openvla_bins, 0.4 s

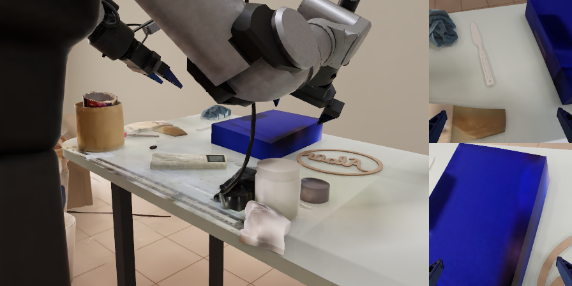R 195 -73 951, -1 40 92, 88 44 -18, 103. L -119 -159 1068, 67 42 61, 57 23 -79, 103. Camera 283, 1 -96 -27

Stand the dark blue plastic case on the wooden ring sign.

122 128 134 129 127 130 255 128 128 128 128 128 128 255
